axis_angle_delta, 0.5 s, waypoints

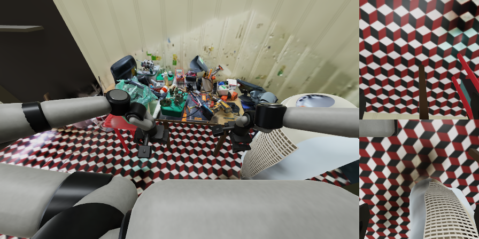R 357 -179 183, 3 0 -100, 100 1 3, 90. L 348 175 187, 2 1 -100, 2 100 1, 89. Base. Camera 68 58 631, 70 0 -72, 0 -100 0

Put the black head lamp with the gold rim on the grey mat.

right gripper: 8.9
base: 2.5 0.4 -0.4
